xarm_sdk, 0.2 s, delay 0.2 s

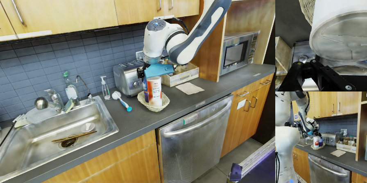R 612 243 161, 56 -15 -82, 26 97 0, 75. Camera -36 613 435, 83 -37 -42, -46 -88 -14
arm.set_servo_cartesian([612.5, 243.4, 161.0, -180.0, 35.4, 165.2])
arm.set_gripper_position(734)

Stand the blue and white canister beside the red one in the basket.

arm.set_servo_cartesian([609.0, 243.1, 160.0, -179.7, 35.1, 165.3])
arm.set_gripper_position(336)
